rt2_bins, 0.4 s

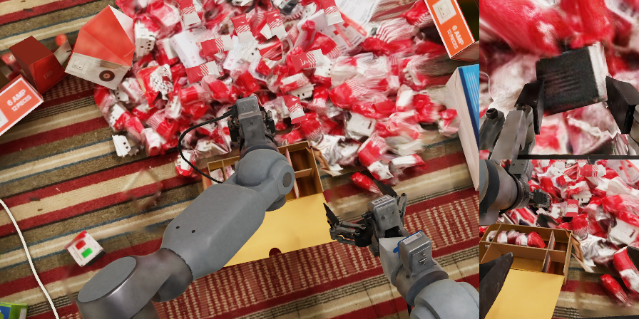R 302 -207 228, 81 12 -58, 13 -99 -1, 101. L 562 -100 49, 67 -11 -74, -8 -99 8, 47. Camera 139 50 1328, 24 -8 -97, -30 -95 0

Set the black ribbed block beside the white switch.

0 128 128 128 128 128 128 0 127 131 172 128 128 128 249
